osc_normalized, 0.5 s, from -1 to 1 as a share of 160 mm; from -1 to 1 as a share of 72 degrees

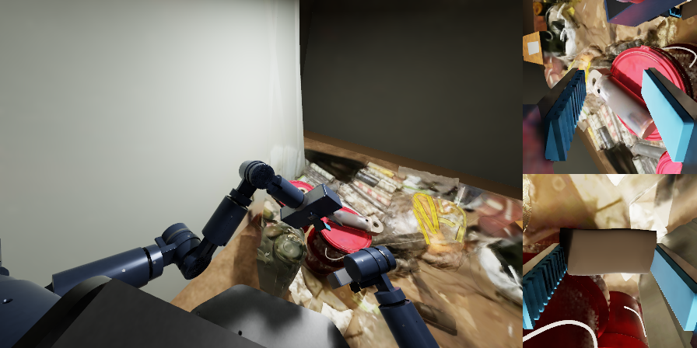R 458 -209 -77, 11 7 -99, -60 80 -1, 53. L 495 -105 218, 19 -73 -66, -17 63 -76, 34. Base. Head 18 42. Camera 146 26 695, 71 23 -66, 31 -95 1

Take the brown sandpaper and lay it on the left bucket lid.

[0.023, 0.013, 0.680, 0.086, -0.015, 0.171, -0.03, -0.044, -0.064, -0.052, 0.005, 0.010, 0.006, 0.25, 0.000, 0.000, 0.000, 0.000, 0.000]
